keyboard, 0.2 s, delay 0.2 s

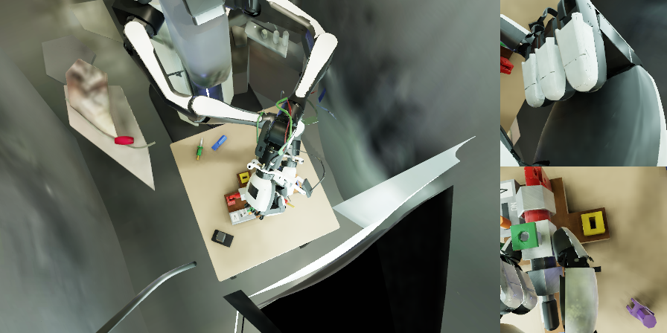R 26 1383 324, -39 92 -9, -22 1 97, 31, tips 43 101 66, 46 45 72, 22 75 5, 35 74 -9, 46 75 -28. L 86 1222 260, 14 97 21, -56 25 -79, 13, tips 39 -93 70, 39 -52 72, 22 -73 14, 36 -74 -2, 51 -73 -16. Camera 1452, 0 96 28, 100 0 0

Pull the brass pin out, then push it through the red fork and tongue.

R> d1 f5 s1 x15 L> x11
